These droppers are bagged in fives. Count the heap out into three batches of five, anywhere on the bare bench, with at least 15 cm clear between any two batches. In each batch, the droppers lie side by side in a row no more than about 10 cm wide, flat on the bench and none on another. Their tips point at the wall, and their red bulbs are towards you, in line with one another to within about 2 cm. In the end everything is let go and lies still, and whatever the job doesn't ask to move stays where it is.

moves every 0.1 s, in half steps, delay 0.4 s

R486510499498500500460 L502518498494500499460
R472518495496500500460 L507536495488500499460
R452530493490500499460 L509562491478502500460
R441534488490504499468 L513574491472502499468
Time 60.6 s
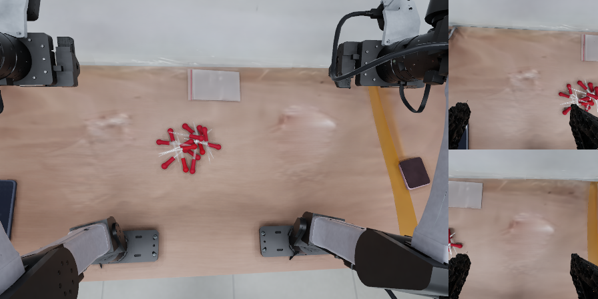C571 R571606327496589546600502506094 L440605320496588548600501506094

R439534488490508497478 L513576493472502501478
R441538486490510497494 L509576495470500501493
R445532487492512495500 L507570493472498501500
R447534489490514495500 L507564495476498502500
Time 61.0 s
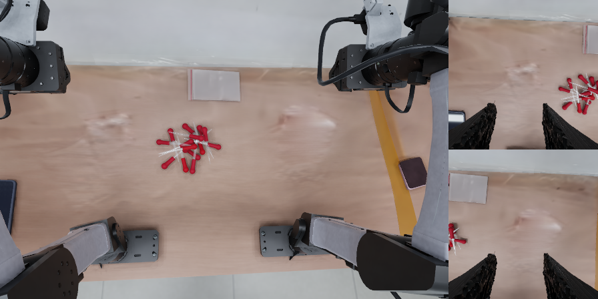C571 R564612327493591540599503511030 L442612318499592540600500505030

R447534489490514495500 L507558493478498502500
R447540491488514495500 L505552492480498502500
R444548493486514495500 L505548494480498502500
R444550495486514495500 L505546492482498502500
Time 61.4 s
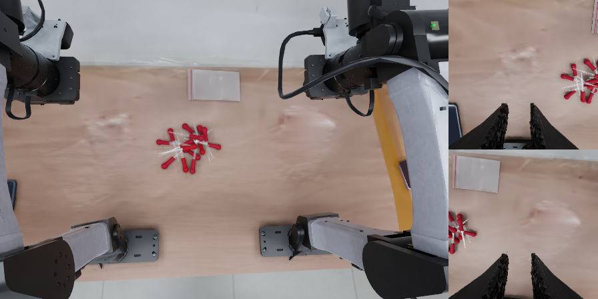C571 R552619324493594533599503512024 L443624317500597526600499503023

R444548495486514495500 L505544492482498502500
R444546493486514495500 L505542490482498502500
R442546492486512495500 L503538492484498502500
R443546490486512495500 L505536490484500502500
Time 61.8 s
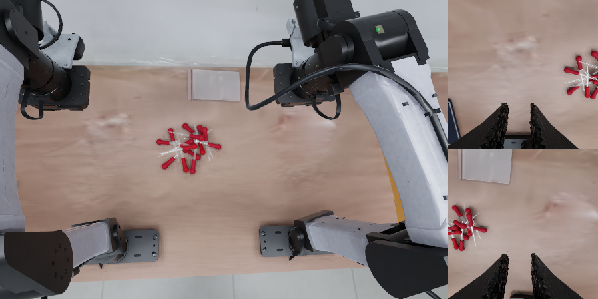C571 R541626322495597526599502511024 L445631317501598517600499503023

R443548488487510493500 L503534488484500502500
R443548488485510493500 L503532488484500502500
R441548488485510493500 L503532488484498502500
R441546490486510495500 L503528488486498503500
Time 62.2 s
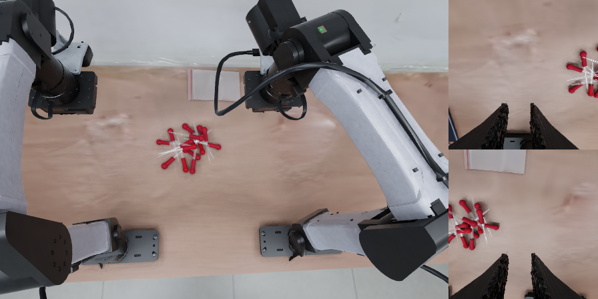C571 R530633321496598518600502509024 L445636316501599511600499503023

R437540490488510497500 L503526488486498503500
R436532492488508499500 L503522488488498503500
R450518495492508501500 L501518488490500503500
R456514494492508501500 L501516488490500503500
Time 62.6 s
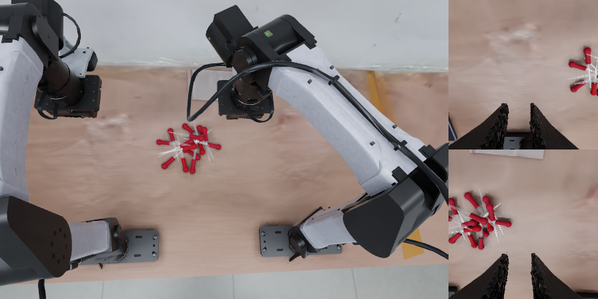C571 R520642319500600509600499508024 L446639316501600507600499503023

R463510490492506501500 L501514488490500503500
R461510490492504501500 L501512488490500503500
R465512491490504501500 L501512488490500503500
R473508489492504501500 L501512488490500503500
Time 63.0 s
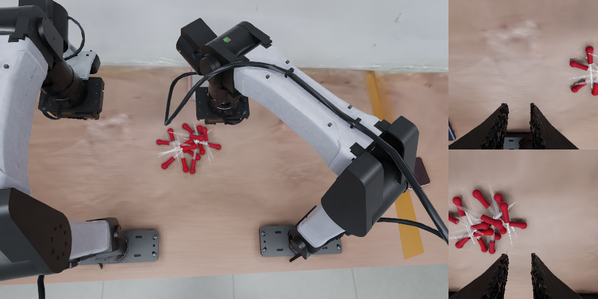C571 R512648319501600505600499506024 L446641316501600505600499503023

R477504492492504499500 L501512488492498501500
R479502490494504499500 L501508490494498501500
R479502490494502499500 L501504494
R481504488492502499500
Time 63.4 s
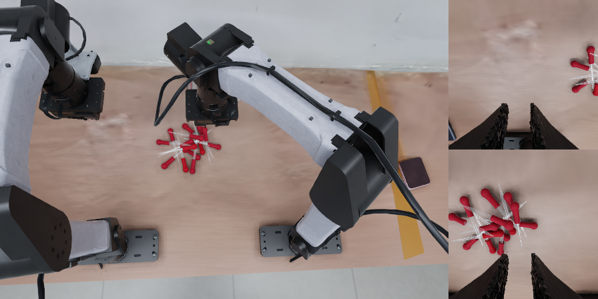C571 R507651319501600502600499505024 L446642316500600504600500502023

R481504488492502499500
R485502491494502499500
R491500489494502499500
R493496491
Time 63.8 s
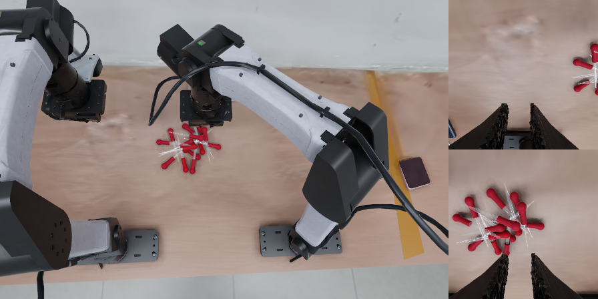C571 R504652318501600501600499505024 L446643315500600502600500503023

R495496491
R495496491
R497496492
R499498492
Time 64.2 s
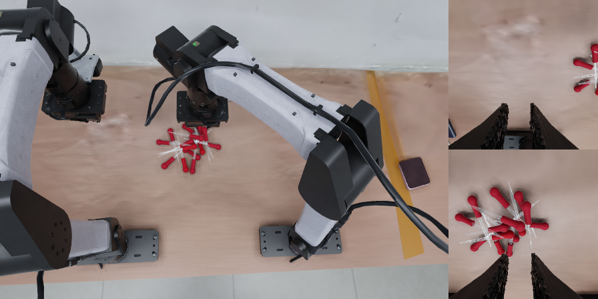C571 R503653318500600500600500505024 L446643315500600502600500503023

R503498490
R505500490496500496500
R507500491
R507500493
R504500496
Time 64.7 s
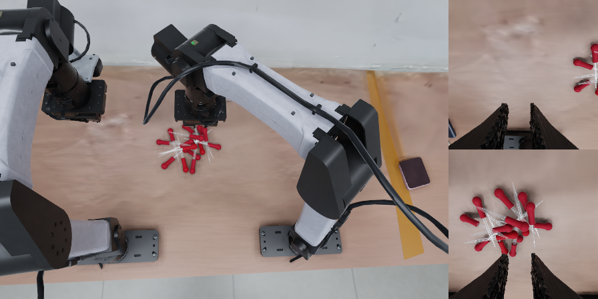C571 R502652318499600500600501504024 L446643315500600502600500503023

hold
hold
hold
hold
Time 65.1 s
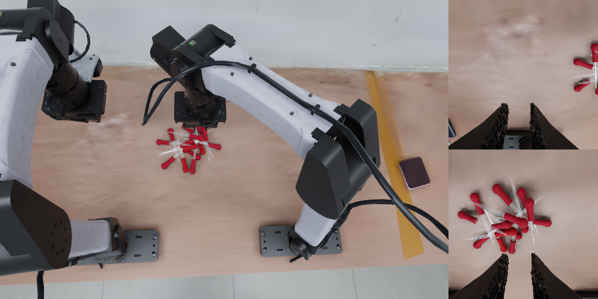C571 R502652317501600499600499504024 L446643315500600502600500503023

R499504492506504499494
R496506480512506499494
R492514459518508498500
R491512449526510498500
R487500449534514505500
R482496454539516508500
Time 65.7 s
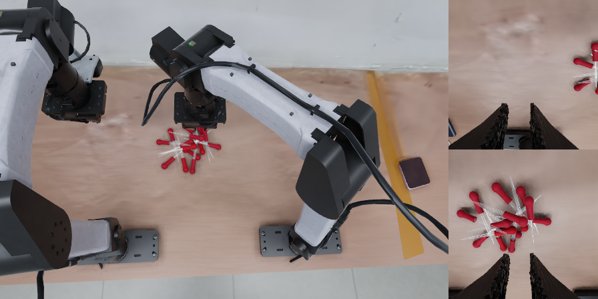C571 R502653315502600498600498503018 L446643315500600501600500503023

R485514466539518510500
R484536476539520510500
R490550501537520510500
R488552521539520512500
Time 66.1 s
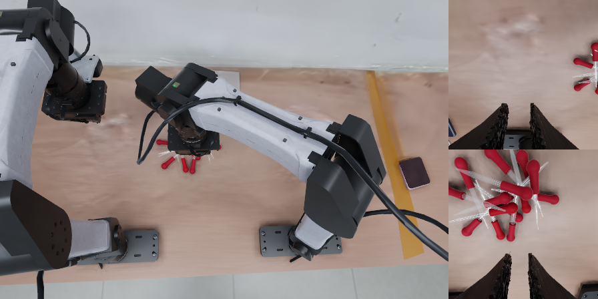C571 R500658302507600504600493502018 L446643315500600501600500503023

R486546541535518515500
R485546547529516517500
R488542545521512514500
R492544541515508509500
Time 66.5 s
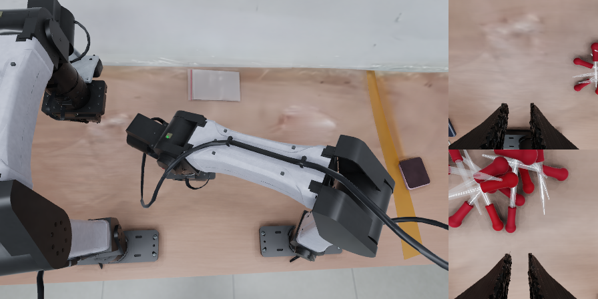C571 R500667295509598515600491496018 L446643315500600501600500503023

R495534534514506505500
R499522528512506503500
R502510524512504503500
R504506522510504501500
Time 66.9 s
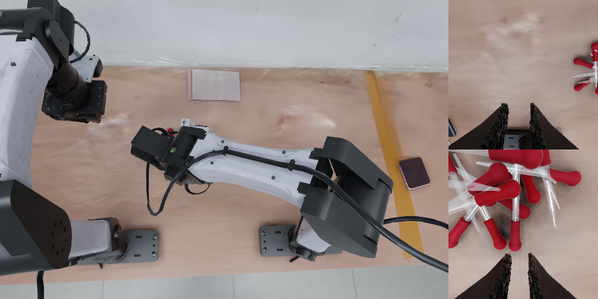C571 R498674298505597522600497491018 L446643315500600501600500503023

R508506521510504501500 L504502500500510496494
R508506519510504499500 L510504501499518494494
R508514519508502499500 L514508501499528492500
R502518518 L518508502499532490500
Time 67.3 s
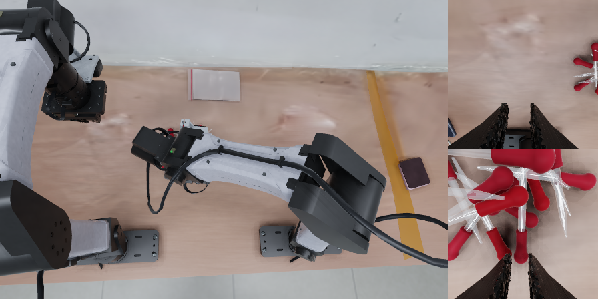C571 R497676299504597523600498490018 L446643315500600501600500503023

R500524516 L522508502499536486500
R501528512 L524508502500538484500
R501520508502498500488 L526510502500538484500
R499512506500498500488 L526510502502540484500
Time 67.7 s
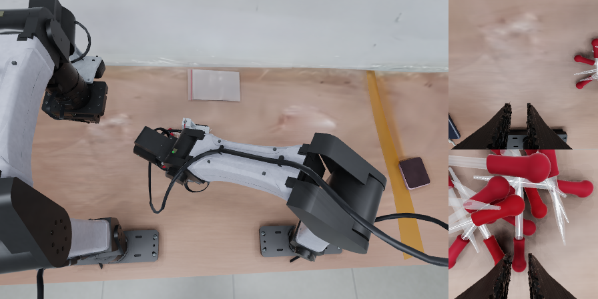C571 R498677301505596526599498489018 L446644315500600500600500495018

R497500494500498500494 L526508502504540484500
R496494480 L526510502504540482500
R494486459 L528512503502540482500
R493476443 L528514503502538482500
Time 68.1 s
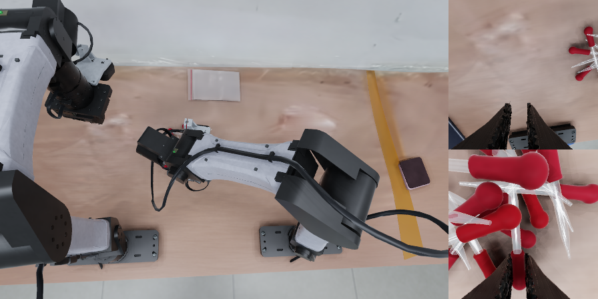C571 R499680302505596526599498487011 L449645315505600499598495479018

R496454433496496500500 L528514503504538482500
R502434434494498499500 L528514503504538480500
R520416462492498501500 L528514503506540480500
R531406487492498503500 L530514505506540480500
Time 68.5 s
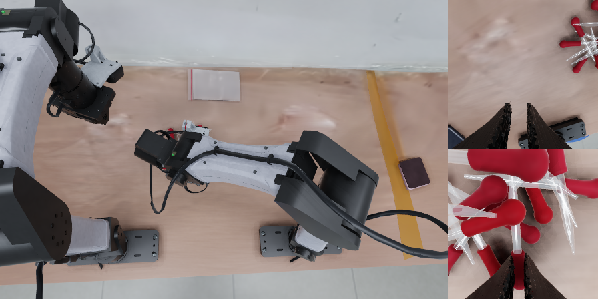C571 R497680299504596527599499488010 L451645316510600498592491462018

R554424507488496503500 L529514507508540481500
R573446515486494501500 L529512509508538481500
R583468516484488500500 L527514509510538481500
R590484509482484498500 L527514509510538479500
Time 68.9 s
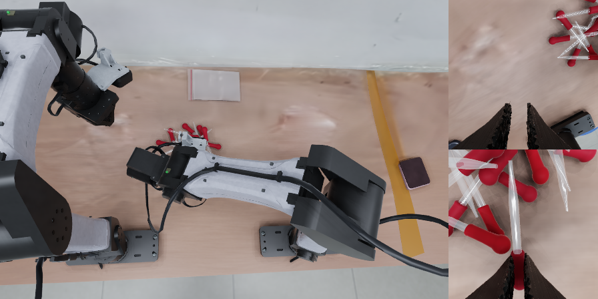C571 R498673293505596526599498489010 L453647315515599496584486447018

R586488506480480498500 L529514509510538479500
R579488510482480502500 L529512511512538479500
R575482509482478504500 L529512511512538479500
R574476507482478504500 L529512511512538479500
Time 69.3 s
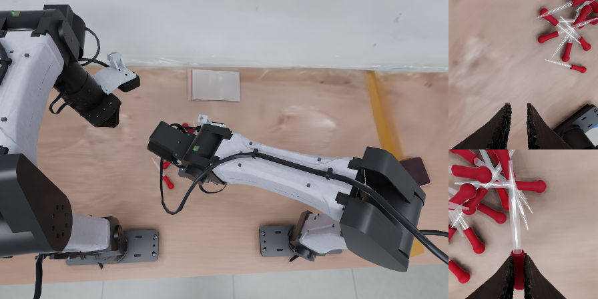C571 R510668299506597523599498486010 L456648315520598495573482434018

R568462506484476504500 L531512511512538479500
R566456504482476504500 L531514509514538479500
R562446502481476506500 L531512509514538477500
R556436505483476508500 L529512509514536477500
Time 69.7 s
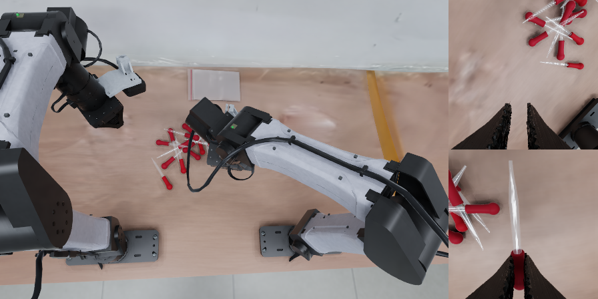C571 R524667305506598517599496487010 L458649316525597494559480422018

R549426509487476511500 L529510511514536477500
R550426507487476511500 L529512509514536477500
R550426505487476511500 L531512509514536477500
R546432502487476511500 L531512507514534477500
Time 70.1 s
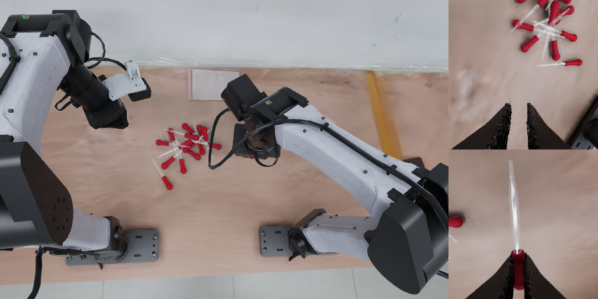C571 R537663309507599510599494490010 L460650316529595493544480413018

R529446495489478511500 L527508507512528481500
R521456492487478509500 L525506506512524481500
R515464489487480509500 L524506506512520483500
R515464495489484511500 L522506506510518483500
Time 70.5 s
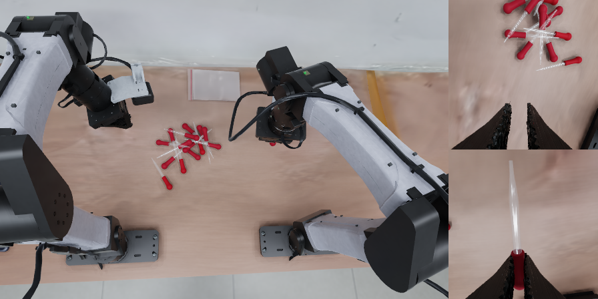C571 R548654314506600506600495493010 L463651317534594492529482406018

R513468495489486511500 L522506504509516485500
R505472492491486509500 L520506504507514485500
R499476492491486509500 L520506504507514485500
R497476492493488509500 L520506504507512485500
